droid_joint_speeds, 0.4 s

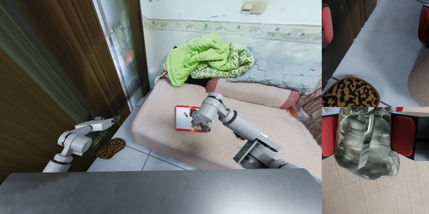R joints 145 -91 33 81 17 -112 -142, 636 -339 114, 39 -26 -89, 15 -93 34, 29. L joints -85 -89 109 -113 18 61 -26, 713 421 64, 76 1 -66, 3 -100 3, 106. Torso joints 262. Base. Camera 132 1 805, 69 -1 -72, -2 -100 0

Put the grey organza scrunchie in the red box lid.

[0.23, -0.44, -0.17, -0.79, 0.02, 0.54, -0.15, 0.82, 0.00, 0.00, 0.00, 0.00, 0.00, 0.00, 0.00, 0.00, 0.000, 0.000, 0.000, 0.004]
